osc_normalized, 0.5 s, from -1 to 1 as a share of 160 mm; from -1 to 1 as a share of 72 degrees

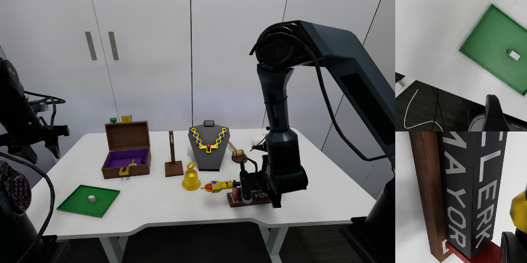R 252 -210 80, 68 -20 -71, 73 6 68, 14. L 230 401 222, 23 10 -97, 38 -92 0, 41. Camera -175 34 505, 87 -5 -48, -6 -100 0

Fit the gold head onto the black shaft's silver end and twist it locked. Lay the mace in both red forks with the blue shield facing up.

[-0.001, 0.006, -0.036, -0.009, 0.000, -0.009, 0.36, 0.566, -0.219, -0.171, -0.072, 0.047, -0.097, 0.38]
